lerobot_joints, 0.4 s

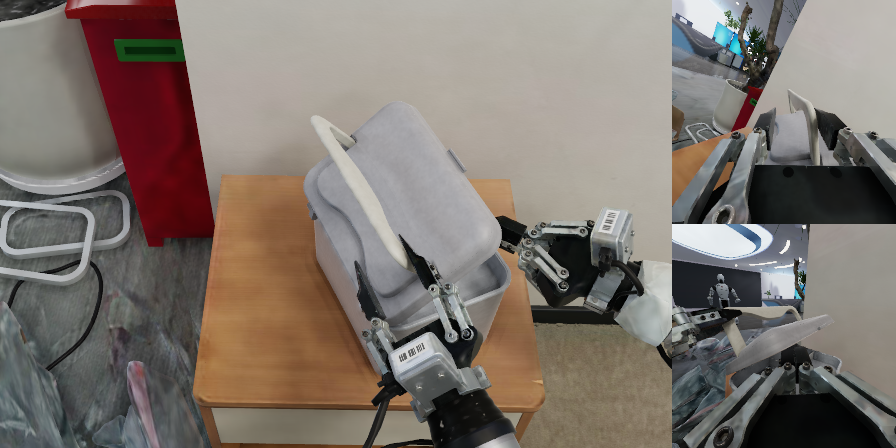R joints -5 75 3 57 31 -12 -46, 764 37 654, 50 86 3, 86 -50 7, 0. L joints 18 -78 16 -94 -41 -5 -73, 702 133 676, 91 38 15, 27 -83 48, 47. Camera 301 195 1263, 60 -3 -80, -2 -100 2
{"right_j1.pos": -5.1, "right_j2.pos": 75.1, "right_j3.pos": 3.0, "right_j4.pos": 57.0, "right_j5.pos": 31.2, "right_j6.pos": -11.7, "right_j7.pos": -46.5, "right_grip.pos": 0, "left_j1.pos": 18.0, "left_j2.pos": -77.7, "left_j3.pos": 16.4, "left_j4.pos": -94.4, "left_j5.pos": -41.5, "left_j6.pos": -5.2, "left_j7.pos": -72.5, "left_grip.pos": 46}

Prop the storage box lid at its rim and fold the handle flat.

{"right_j1.pos": -5.1, "right_j2.pos": 75.1, "right_j3.pos": 3.0, "right_j4.pos": 57.0, "right_j5.pos": 31.2, "right_j6.pos": -11.7, "right_j7.pos": -46.5, "right_grip.pos": 0, "left_j1.pos": 20.7, "left_j2.pos": -64.0, "left_j3.pos": 18.9, "left_j4.pos": -102.4, "left_j5.pos": -43.2, "left_j6.pos": 2.7, "left_j7.pos": -63.8, "left_grip.pos": 47}
